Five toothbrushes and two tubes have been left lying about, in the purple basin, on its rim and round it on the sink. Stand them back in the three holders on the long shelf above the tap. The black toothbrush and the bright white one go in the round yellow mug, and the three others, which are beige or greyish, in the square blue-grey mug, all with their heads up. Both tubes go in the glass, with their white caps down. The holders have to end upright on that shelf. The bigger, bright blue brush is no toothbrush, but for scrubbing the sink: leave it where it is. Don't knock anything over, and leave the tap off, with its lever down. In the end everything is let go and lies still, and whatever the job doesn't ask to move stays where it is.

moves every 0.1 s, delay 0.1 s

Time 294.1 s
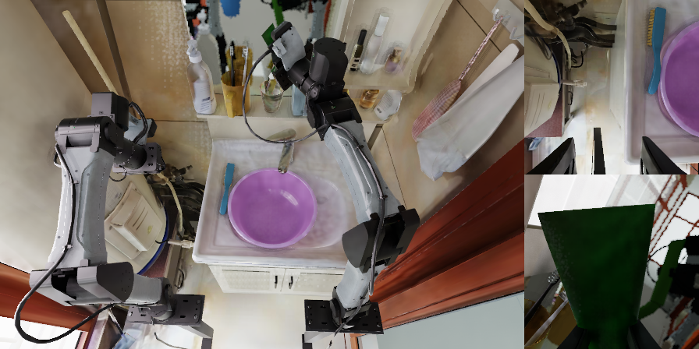C555 R500585405447494585577453544023 L425639354507590544600492500042

L488497495504502506500
L486497495504501507500
L486497495505501507500
L488498495504501506500
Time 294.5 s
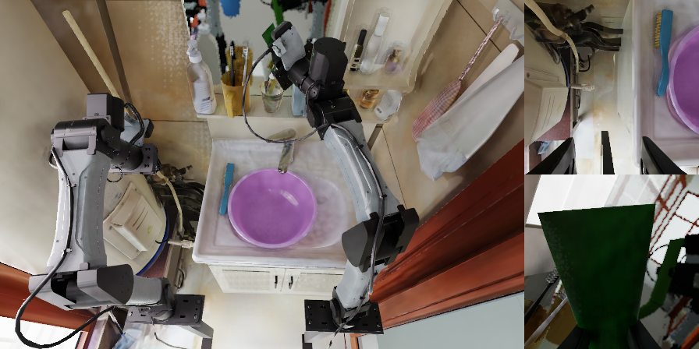C555 R500585405448494585577453544023 L422639354504589546600496498042

L491498495503501505500
L494499495502501504500
L495499496502501503500
L495499495
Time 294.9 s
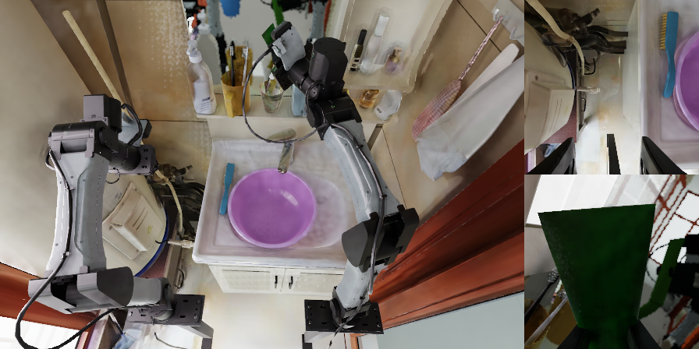C555 R500585405448494585577453544023 L421639354503588547600498497042

L495499495
L496498496
L498499498
hold
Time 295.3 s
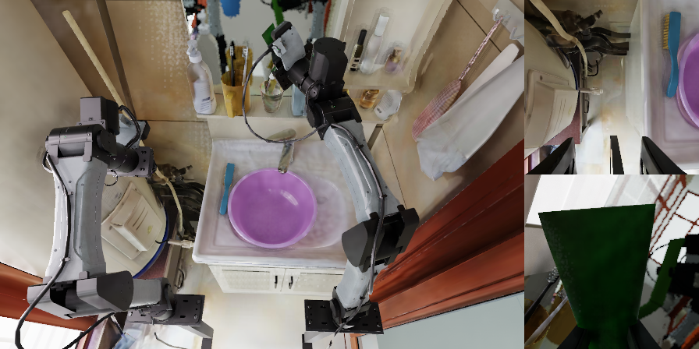C555 R500585405448494585577453544023 L420638353501587549600500497042

hold
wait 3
R505500502
R509499503
R510505506499501499500
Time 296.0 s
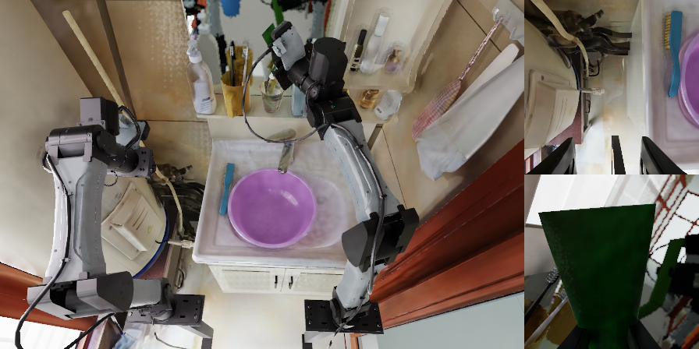C555 R500585405448494585577453544023 L419638353501587549600501497042

R510510508498503497500
R498522509496505493500
R489530509495508490500
R488535511495510488500
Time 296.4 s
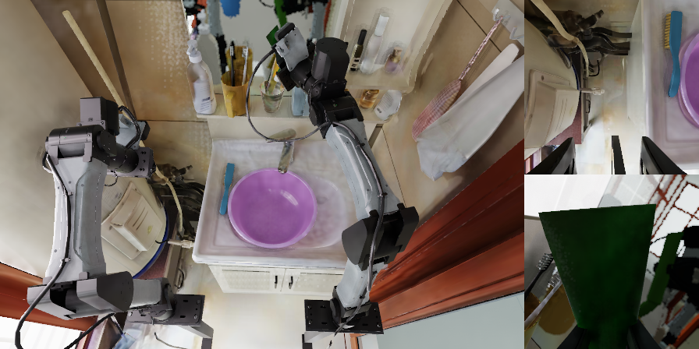C555 R503588408451499587577453543023 L419638353501587549600501497042

R487538512494511487500
R491540514494511487500
R494539514494511488500
R497529510496508491500
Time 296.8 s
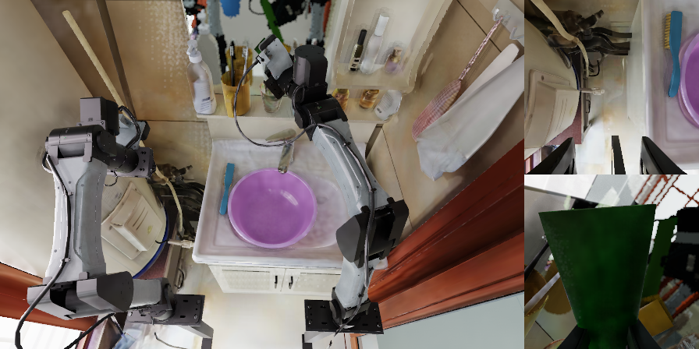C555 R498597411458507590575448539023 L419638353501587549600501497042

R498524507496507493500
R497522506496505494500
R495523506496504494500
R495519504497503495500
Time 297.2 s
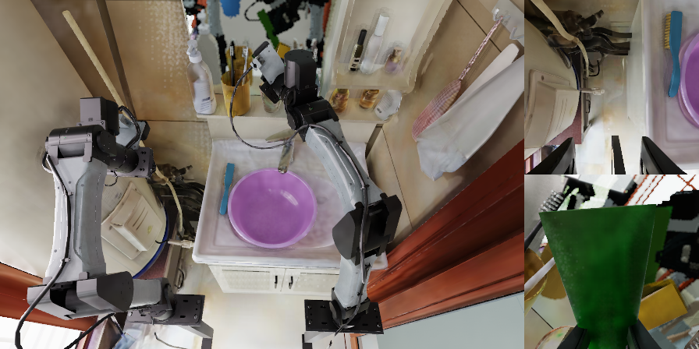C555 R497604414466514593574444536023 L419638353501587549600501497042

R495515503498502495500
R495514502497502496500
R494516502497502496500
R495513503498501496500
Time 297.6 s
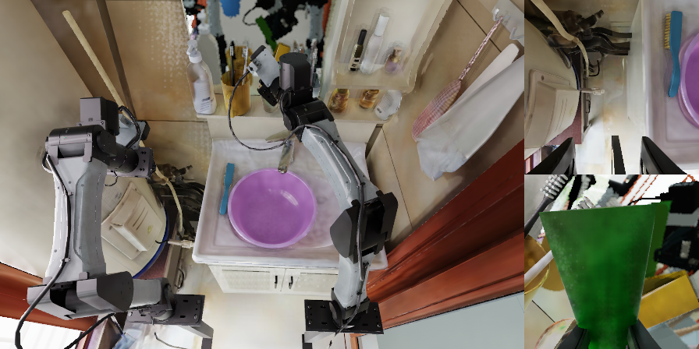C555 R496607415469517593574442535023 L419638353501587549600501497042

R496511502498501496500
R496510502499501496500
R496506501499501497500
R497504500
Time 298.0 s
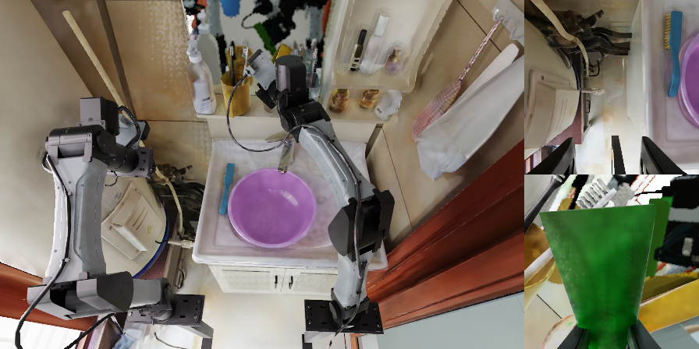C555 R495611416470520593573441536023 L419638353501587549600501497042

R498501500
R498500499
R498500499
R498500499
R498500499
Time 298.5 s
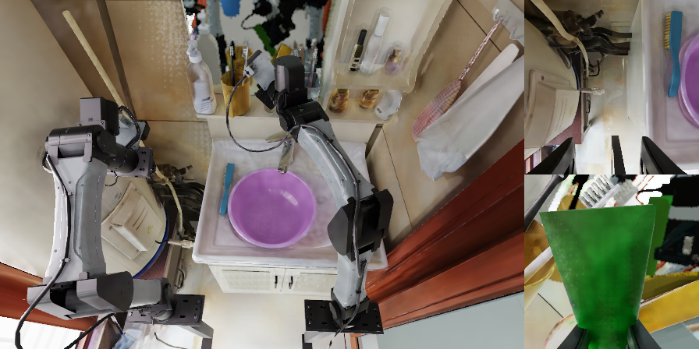C555 R495611416471521593572441536023 L419638353501587549600501497042

hold
hold
hold
hold
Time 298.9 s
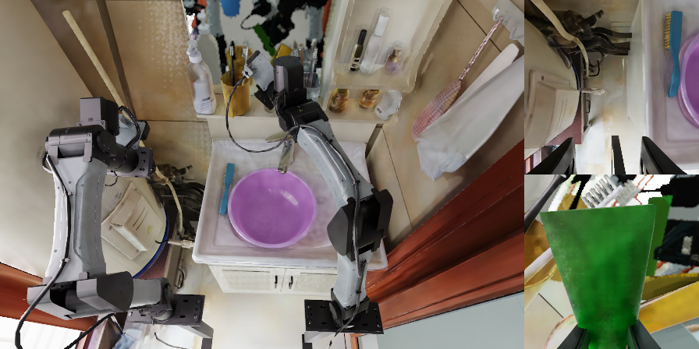C555 R495611416472521593572440535023 L419638353501587549600501497042

R499500500500500500523
R499500500500500500523
R500501500500500500513
hold
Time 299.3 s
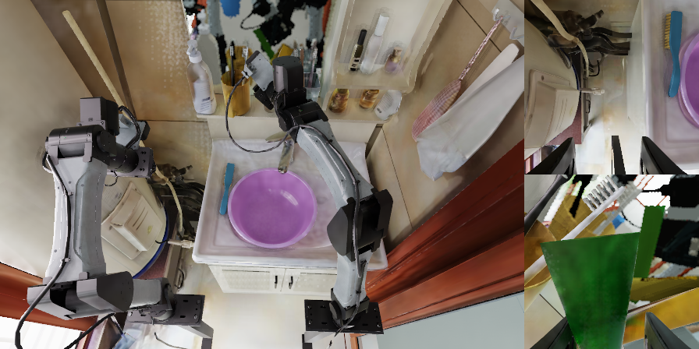C555 R495611416471521593572440535044 L419638353501587549600501497042

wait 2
R502498495
R503497490
R506493480
R509489469
R512480458
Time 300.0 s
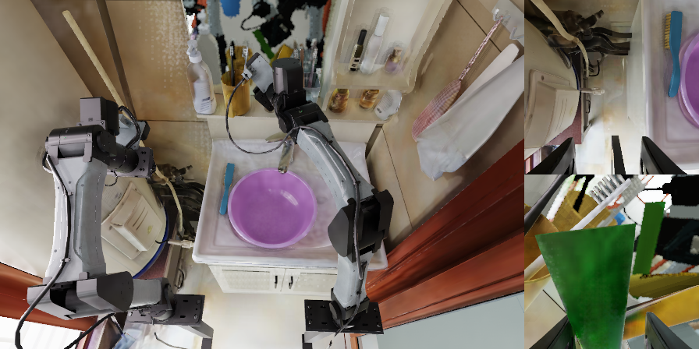C555 R495613415472522593571440536044 L419638353501587549600501497042

R514476453
R513480459
R512490466
R510501472
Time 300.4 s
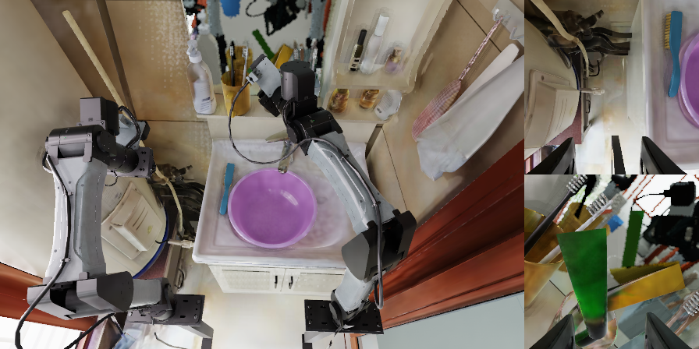C555 R498605402471520594572439535044 L419638353501587549600501497042

R508506475
R507504477
R506501482
R506502484
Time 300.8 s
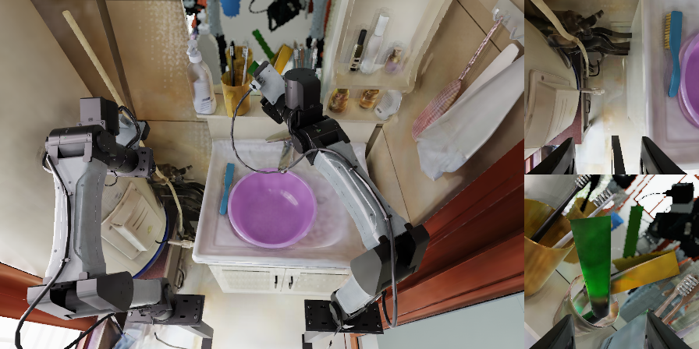C555 R500605396471520594571439535044 L419638353501587549600501497042

R506504485
R505506485
R505504485
R505502484
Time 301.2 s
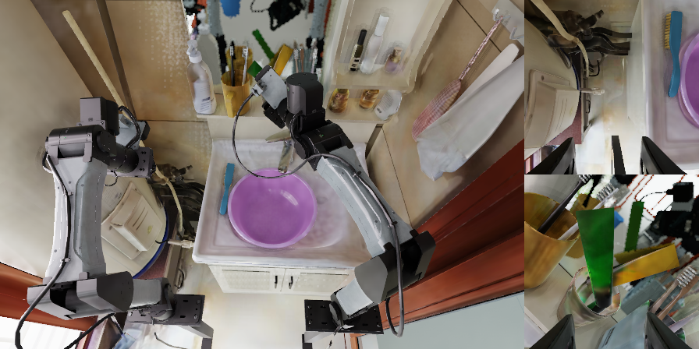C555 R501606393471521593571439536044 L419638353501587549600501497042

R505501485
R505500488
R504500492
R503500493
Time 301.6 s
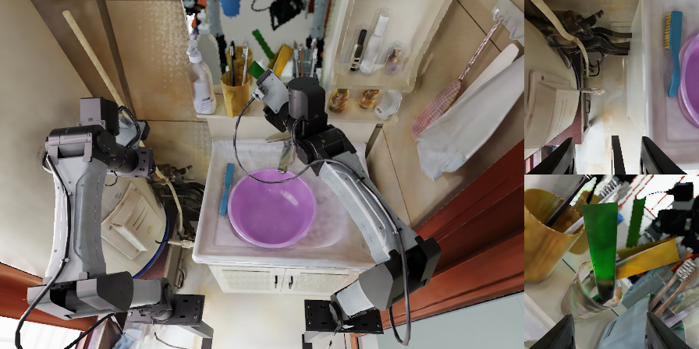C555 R501607390471522593571439536044 L419638353501587549600501497042

R503501494
R503501494
R503501494
R502499495
R502498496
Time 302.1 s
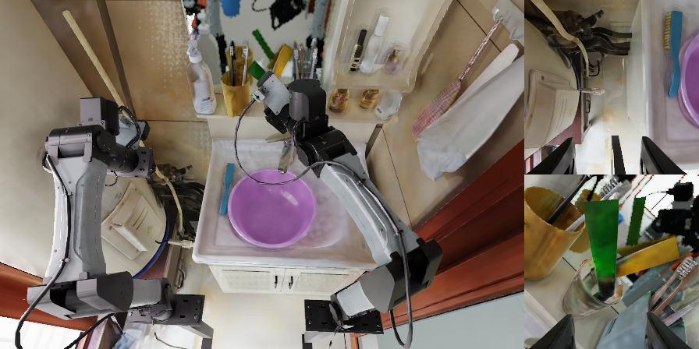C555 R502607390472522593571439536044 L419638353501587549600501497042

R501500498
hold
hold
hold
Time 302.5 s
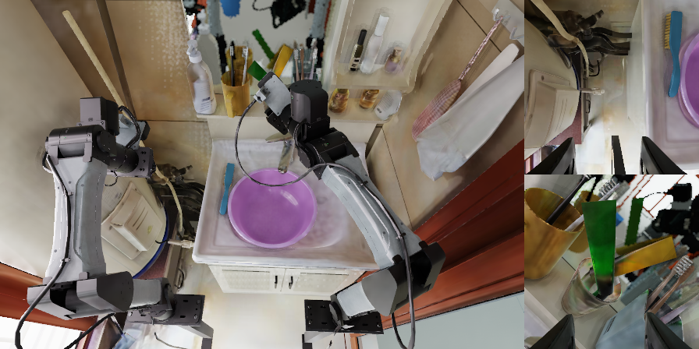C555 R502607389472521594571439535044 L419638353501587549600501497042

hold
hold
hold
hold
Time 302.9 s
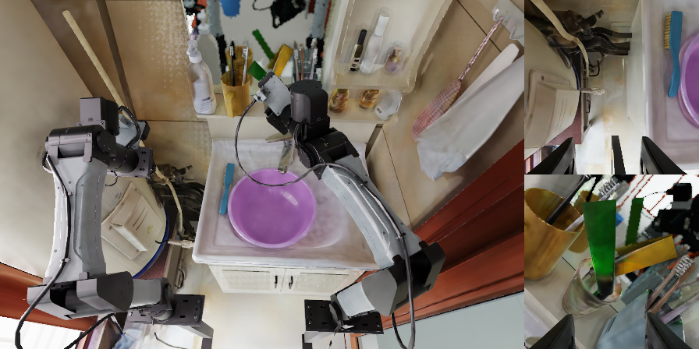C555 R502607389472521594571439535044 L419638353501587549600501497042

hold
hold
hold
hold
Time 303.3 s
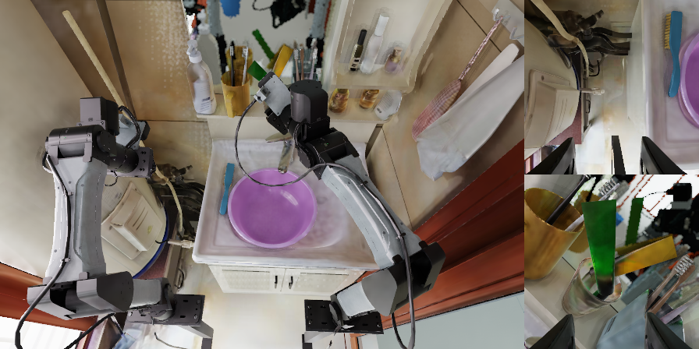C555 R502607389472521594571439535044 L419638353501587549600501497042

hold
hold
hold
hold
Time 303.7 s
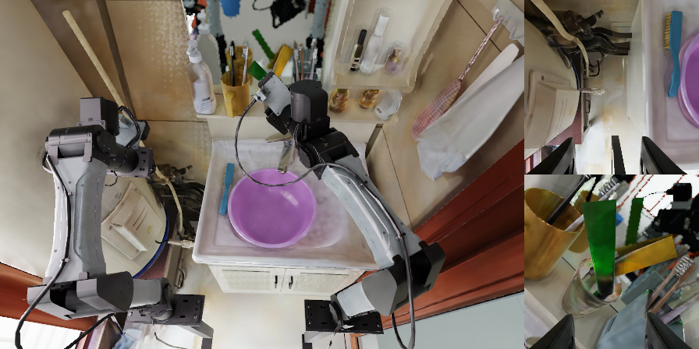C555 R502607389472521594571439535044 L419638353501587549600501497042

done
